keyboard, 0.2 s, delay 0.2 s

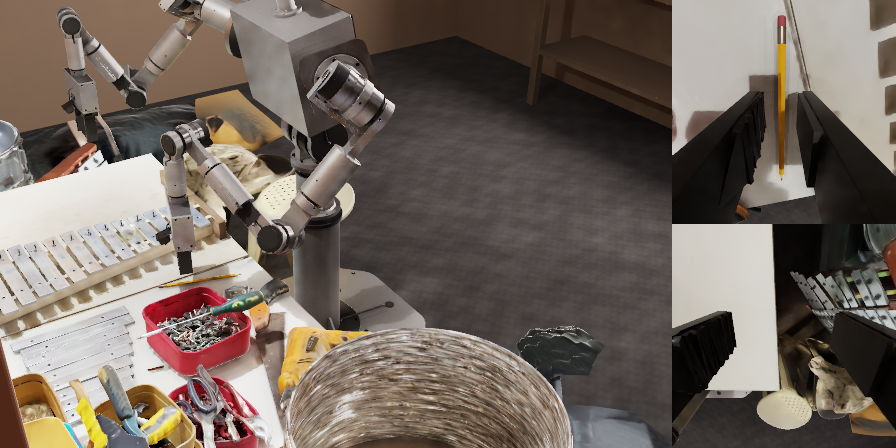R -679 967 2083, -1 100 -1, -53 0 85, 72. L -335 1037 1537, 0 100 0, -27 0 96, 22. Camera 1080, 0 52 85, 100 0 0

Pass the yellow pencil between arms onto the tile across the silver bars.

L> f6 w1 x1
